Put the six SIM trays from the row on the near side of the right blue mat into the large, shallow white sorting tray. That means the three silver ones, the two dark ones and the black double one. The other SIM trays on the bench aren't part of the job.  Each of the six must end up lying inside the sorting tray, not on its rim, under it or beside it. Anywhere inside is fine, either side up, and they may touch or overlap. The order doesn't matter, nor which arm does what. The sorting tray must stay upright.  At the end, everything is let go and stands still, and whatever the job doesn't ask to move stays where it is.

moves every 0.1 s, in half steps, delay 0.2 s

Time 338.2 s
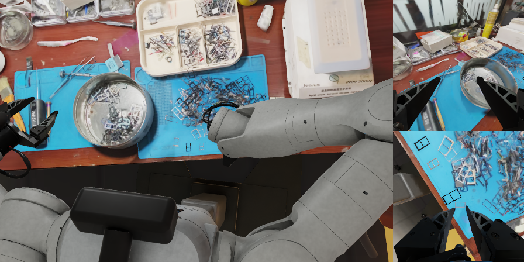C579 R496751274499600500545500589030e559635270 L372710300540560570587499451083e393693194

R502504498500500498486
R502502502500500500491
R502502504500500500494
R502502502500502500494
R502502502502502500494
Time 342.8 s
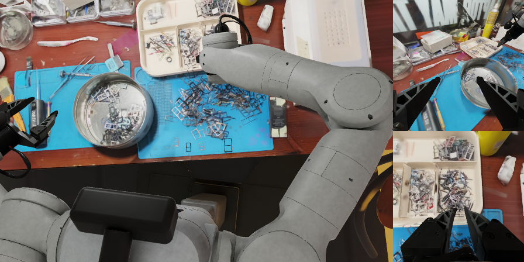C579 R489746338498594534600500506022e548645277 L372710300540560570587499451083e393693194

R502506498500500498512
R500502498500500500507
hold
hold
hold
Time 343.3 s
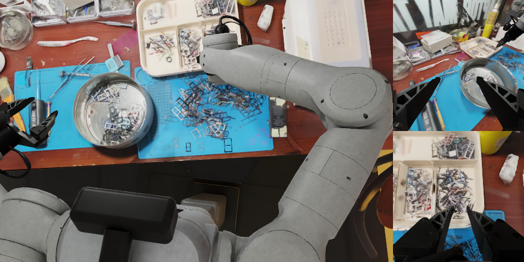C579 R489748339498594534600500506033e548646277 L372710300540560570587499451083e393693194

R501486494
R501468488
R499438474
R498416458
R497442474
R495478494
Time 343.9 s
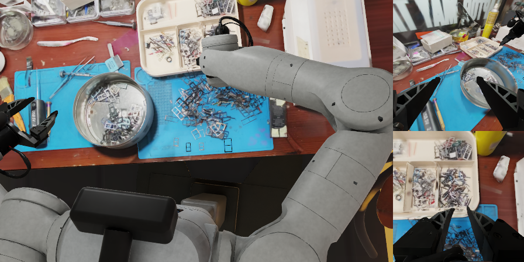C579 R490738333499594533600499506033e551643276 L372710300540560570587499451083e393693194

hold
hold
R498508476496500500500e502500498
R491526412486500501500e507500493
R489546334474500501500e515498488
R496548277464500498500e519498486
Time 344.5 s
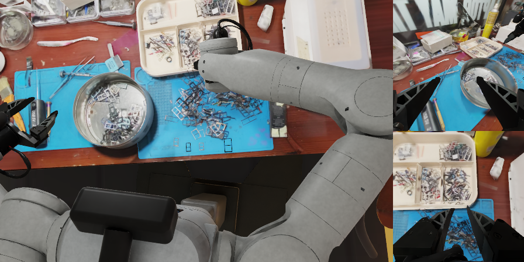C579 R489737328497595532600501506033e554640274 L372710300540560570587499451083e393693194

R508536258459502496500e518500484
R514516283463502496500e519498486
R515504354474500497500e513498491
R508498439490500499500e506498495
R503498490
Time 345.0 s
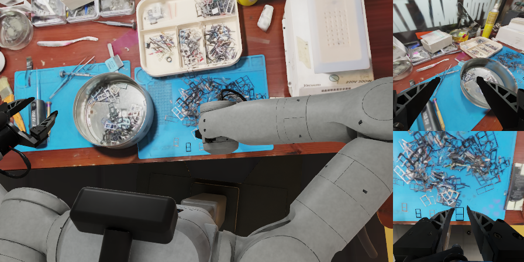C579 R489745277500600503600500503033e558640271 L372710300540560570587499451083e393693194

hold
hold
hold
R500512500
R498524498
R496532496
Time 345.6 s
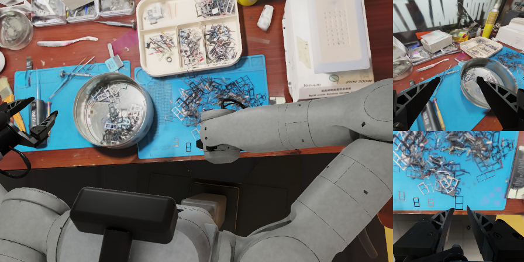C579 R490745273500600501600500503033e558640271 L372710300540560570587499451083e393693194

R494528497
R496522498
R498520498
R500512500498502500480
R500506498498502500480
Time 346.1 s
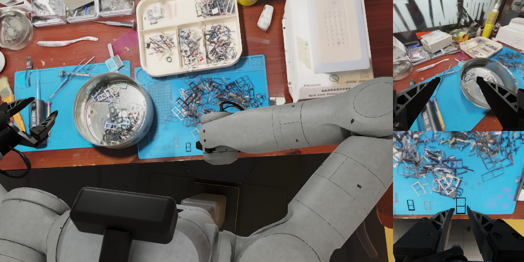C579 R489751272500600501600500503033e556643272 L372710300540560570587499451083e393693194

R502502500500500500489
R502502500500500500493
R502502500500500498493
R502502500500500498493
R502488502
